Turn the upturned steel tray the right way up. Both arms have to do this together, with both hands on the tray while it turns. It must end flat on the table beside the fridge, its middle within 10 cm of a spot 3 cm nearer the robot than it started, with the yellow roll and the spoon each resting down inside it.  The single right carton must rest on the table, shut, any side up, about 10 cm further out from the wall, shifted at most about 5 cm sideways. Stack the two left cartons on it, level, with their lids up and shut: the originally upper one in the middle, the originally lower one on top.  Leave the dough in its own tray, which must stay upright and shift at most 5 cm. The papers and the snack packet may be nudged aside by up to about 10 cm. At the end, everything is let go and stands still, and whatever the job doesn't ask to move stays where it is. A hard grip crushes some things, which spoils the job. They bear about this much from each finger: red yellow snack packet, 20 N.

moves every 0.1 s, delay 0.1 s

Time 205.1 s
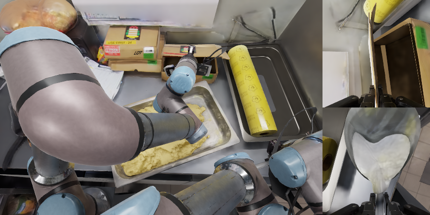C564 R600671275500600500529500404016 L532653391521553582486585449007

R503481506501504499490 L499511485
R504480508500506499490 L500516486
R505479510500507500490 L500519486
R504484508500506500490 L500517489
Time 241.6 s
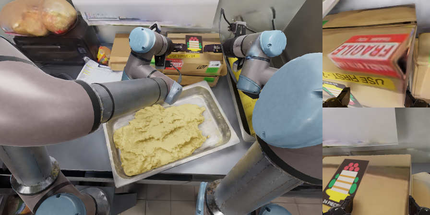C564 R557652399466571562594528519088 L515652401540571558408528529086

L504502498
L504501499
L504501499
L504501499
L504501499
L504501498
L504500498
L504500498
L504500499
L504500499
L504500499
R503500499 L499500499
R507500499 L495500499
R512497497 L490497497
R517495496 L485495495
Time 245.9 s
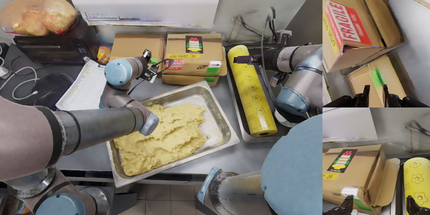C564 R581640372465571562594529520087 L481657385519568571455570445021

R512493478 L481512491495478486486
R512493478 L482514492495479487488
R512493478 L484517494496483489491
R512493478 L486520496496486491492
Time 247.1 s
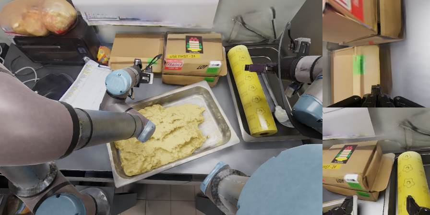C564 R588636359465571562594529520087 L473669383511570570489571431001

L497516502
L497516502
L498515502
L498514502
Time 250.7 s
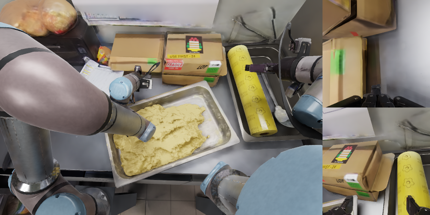C564 R588636359465571562594529520087 L470684387511571570489571430001

L500505518
L501500519
L501496519
L500490514
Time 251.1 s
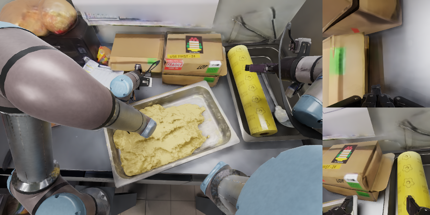C564 R588636359465571562594529520087 L470686391511570570489571430001

L499484510
L498485506
L498481504
L498479503
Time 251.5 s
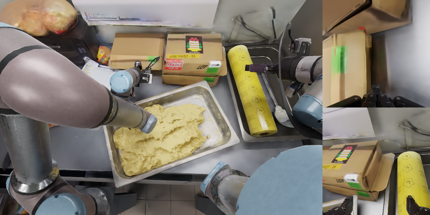C564 R588636359465571562594529520087 L470683393511571570489571430001

L498477502
L498475502
L497474501
L497473501
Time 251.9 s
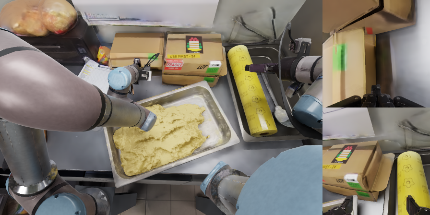C564 R588636359465571562594529520087 L470679394511571570489571430001

L498478501
L498478501
L498478502
L498482502
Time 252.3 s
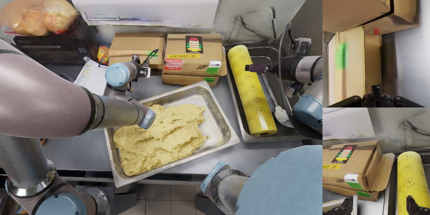C564 R588636359465571562594529520087 L469673394511571570489571430001

L498481503
L498480504
L498483504
L498481505
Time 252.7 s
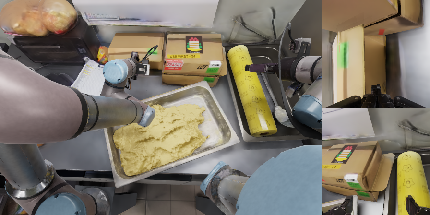C564 R588636359465571562594529520087 L469669395511571570489571430001

L498480505
L498478506
L498476507
L498475507
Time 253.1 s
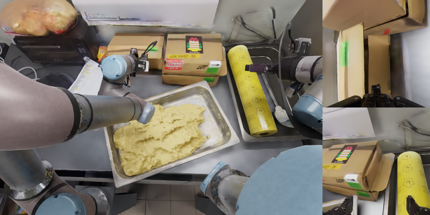C564 R588636359465571562594529520087 L468665396511571570489571430001

L498474507
L498479506
L498479506
L498479506
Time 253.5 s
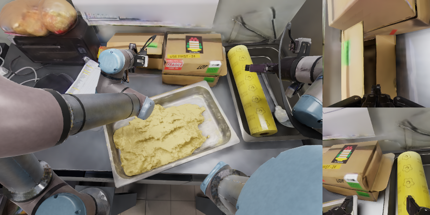C564 R588636359465571562594529520087 L468660397511571570489571430001

L499483505
L499481506
L498480508
L499484507
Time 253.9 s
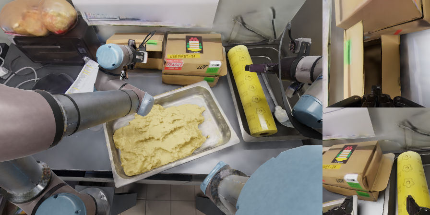C564 R588636359465571562594529520087 L467656399511571570489571430001

L498482508
L498482509
L499485508
L499483509
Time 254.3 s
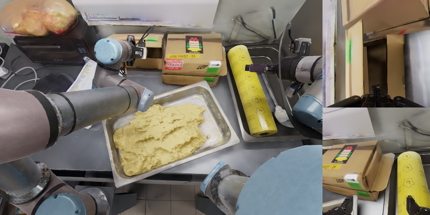C564 R588636359465571562594529520087 L467652401511571570489571430001

L498482510
L498480511
L498478512
L498482509
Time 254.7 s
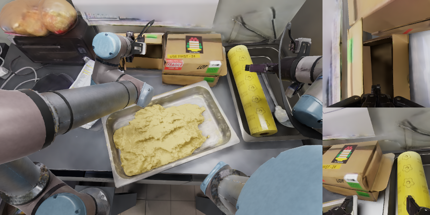C564 R588636359465571562594529520087 L467649403511571570489571430001

L498481510
L498481510
L499484508
L499483510
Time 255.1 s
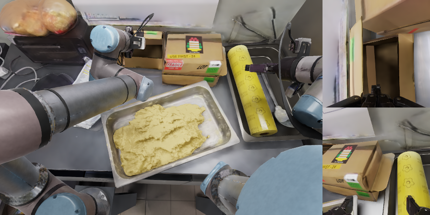C564 R588636359465571562594529520087 L466645405511571570489571430001

L499482511
L499485509
L499485511
L498484513
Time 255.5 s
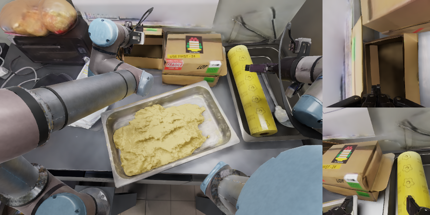C564 R588636359465571562594529520087 L466641408511571570489571430001

L499487511
L498486512
L498486513
L498485515
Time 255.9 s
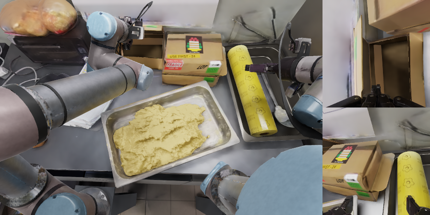C564 R588636359465571562594529520087 L466638411511570570489571430001

L498484516
L498483517
L499483518
L499486514
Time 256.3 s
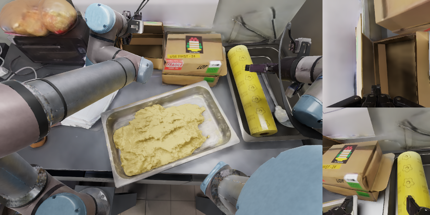C564 R588636359465571562594529520087 L465634414511570570489571430001

L499489511
L499491508
L498497500
L498503493
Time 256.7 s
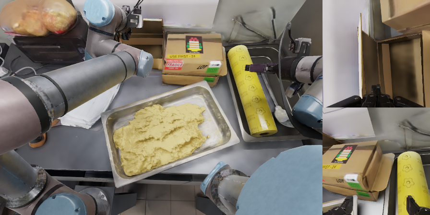C564 R588636359465571562594529520087 L465631417511570570489571430001

L499504492
L499508488
L499509485
L500508488
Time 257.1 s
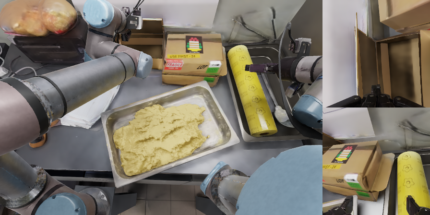C564 R588636359465571562594529520087 L464633416511571570489571430001

L499510487498500500500
L500513488496499500500
L500511491496499500500
L500514492493499501514
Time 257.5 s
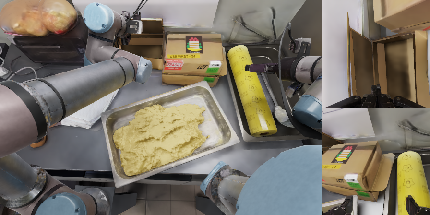C564 R588636359465571562594529520087 L464635413510571569489570429001

L500517493491499501507
L500514495492499501507
L501516497490499501517
L500519497489498501506
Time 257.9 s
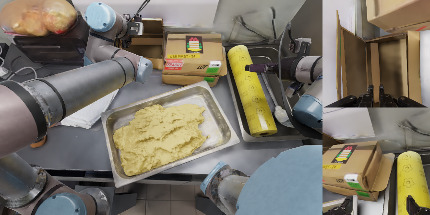C564 R588636359465571562594529520087 L464639411509576565489565425011

L500521498487498501509
L500523497486498502510
L500518498489498501500
L500519498489498501505
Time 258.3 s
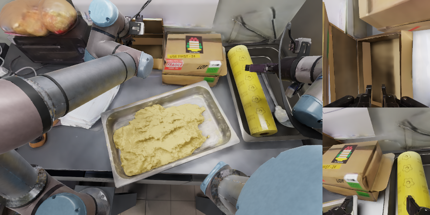C564 R588636359465571562594529520087 L464644411508582557490557419018

L499519498488498501505
L499515498491498501505
L499517498490498501514
L500519497489498502511
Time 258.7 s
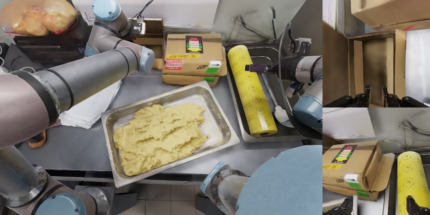C564 R588636359465571562594529520087 L464648410506587549491550414022

L500521497487498502510
L500523497486498502509
L500518498489498501500
L500519498489498501505
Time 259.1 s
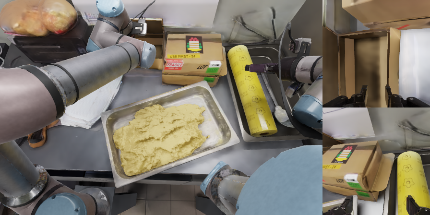C564 R588636359465571562594529520087 L464653410504591541491541409032

L500519498488498501505
L500515498491499501505
L499517498490499501509
L499518498490499501505
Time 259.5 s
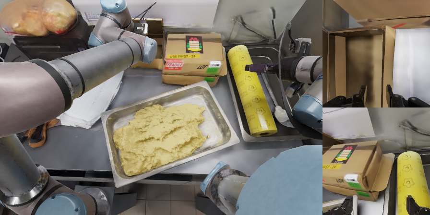C564 R588636359465571562594529520087 L464657409503594533492533406036

L499515499491499501500
L500516499491499501506
L500516500491499501500
L500515500492499501500
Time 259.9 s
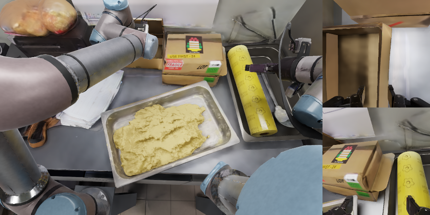C564 R588636359465571562594529520087 L464662409502597525493525403042

L500515500492499501500
L500514500493499501500
L500513501493499501500
L500512501494500501500
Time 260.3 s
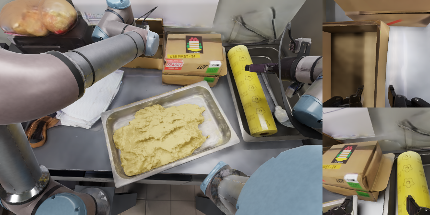C564 R588636359465571562594529520087 L464666409501598518493519402043

L500511501495500500500
L500510501495500500500
L500509501496500500500
L500508501496500500500
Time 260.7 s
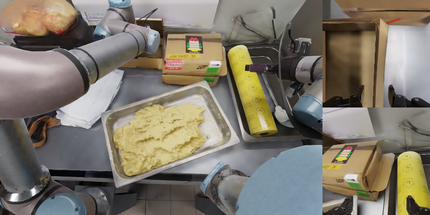C564 R588636359465571562594529520087 L464668409501599514494514401043

L500507501497500500500
L500507501497500500500
L500506501
L500506501497500501500
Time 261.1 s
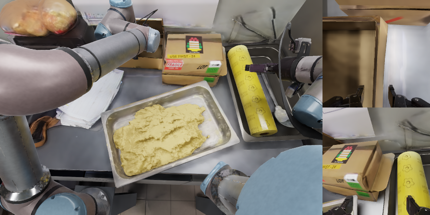C564 R588636359465571562594529520087 L464670410501599511494511401043

L500505500
L500504500
L500504500498500500500
L500504500
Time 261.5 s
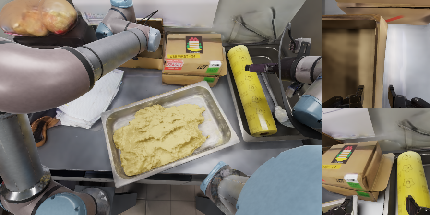C564 R588636359465571562594529520087 L464672410500600509494509401043

L500504500498500500500
L500504500
L500504501
L500503501498500500500
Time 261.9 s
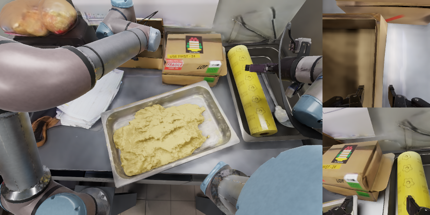C564 R588636359465571562594529520087 L464673410501600508494508401043

L500503501
L500503500498500500500
L499503500
L499502500
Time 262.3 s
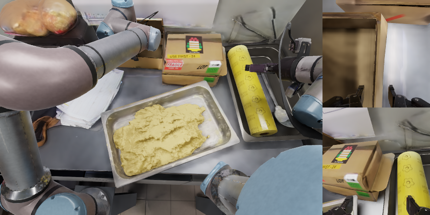C564 R588636359465571562594529520087 L464674410501600507494507400043

hold
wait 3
L502504501
L503508501499499500500
L504511502
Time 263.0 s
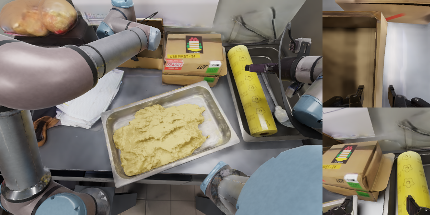C564 R588636359465571562594529520087 L464674410501600506494506400043

L504509502
L503510501500498500500
L503509501
L503510501
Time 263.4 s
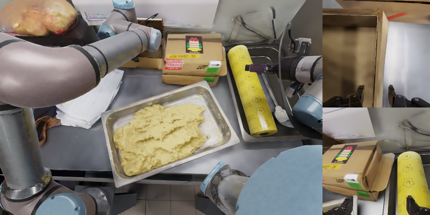C564 R588636359465571562594529520087 L465677411500600505495505400043

L502511500
L502510500
L501509499
L501508499
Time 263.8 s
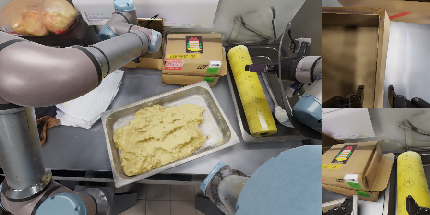C564 R588636359465571562594529520087 L465679411501600505496505400043

L501508499
L501507499
L501507499
L500507499
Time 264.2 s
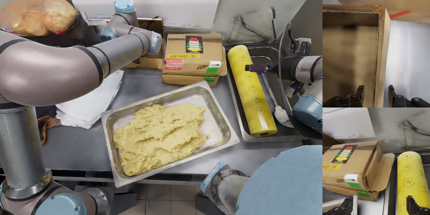C564 R588636359465571562594529520087 L465680411501600505496505400043

L500506499
L500506500
L500505500
L500505500
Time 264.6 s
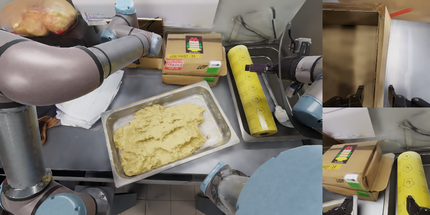C564 R588636359465571562594529520087 L465682411501600505496505400043

L500505499
L500505499
L500505499
L500505499
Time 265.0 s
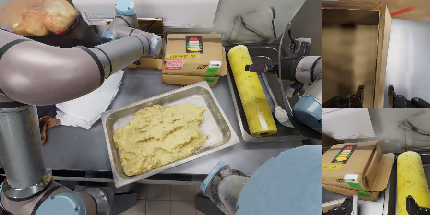C564 R588636359465571562594529520087 L465683411501600505496505400043

L500505499
L500505499
L500505500
L500504500500500500460
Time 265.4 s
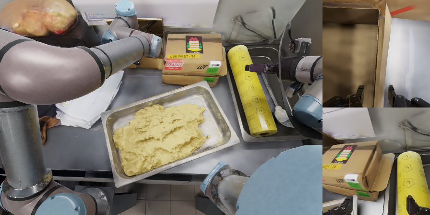C564 R588636359465571562594529520087 L465684411501600505496505400043

L500503500500500500460
L500502499500500500460
hold
L500501499500500500471
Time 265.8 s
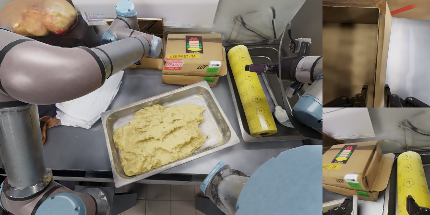C564 R588636359465571562594529520087 L465684411501600505496505400022

L500501499500500500486
L500497500
L500497500
L500497500
L500497500
L500497500
L500497500
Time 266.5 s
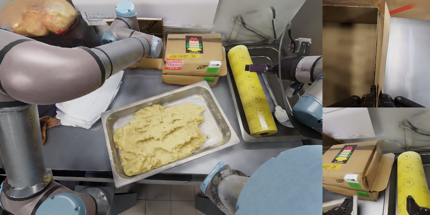C564 R588636359465571562594529520087 L465685410501600505496505400003

L500497500
L501498500
hold
hold
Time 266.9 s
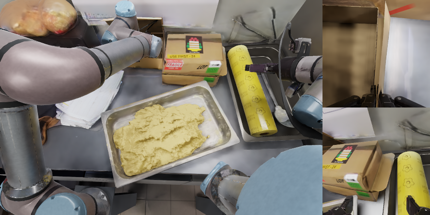C564 R588636359465571562594529520087 L465684410500600505496505400003

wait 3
L500496497
L500492493
L499487489
L499485485
L499488487
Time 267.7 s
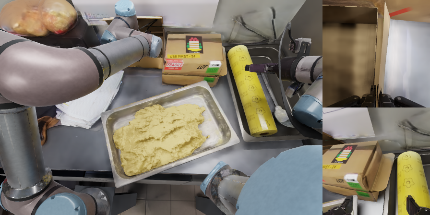C564 R588636359465571562594529520087 L465682409501600506496506400003

L499487486
L498487485
L498485484
L498484483
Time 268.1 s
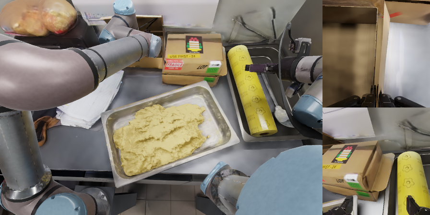C564 R588636359465571562594529520087 L465678406501600506496506400003

L498487486
L499487486
L499487485
L499485484
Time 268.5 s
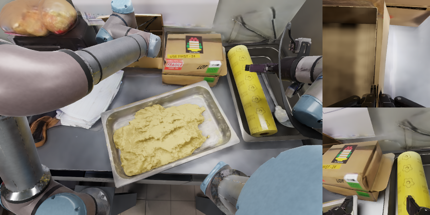C564 R588636359465571562594529520087 L465675403501600506496506400003

L498484483
L498488486
L498487486
L498486486
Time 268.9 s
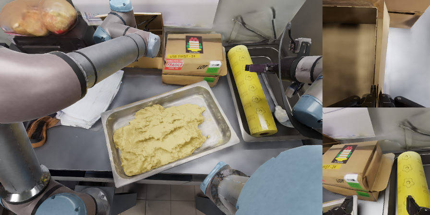C564 R588636359465571562594529520087 L465671400501600506496506400003

L499489489
L499487488
L499486488
L499489490
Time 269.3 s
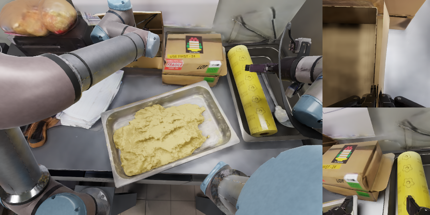C564 R588636359465571562594529520087 L465668397501600506496506400003

L499487490
L499485490
L499488491
L499486491
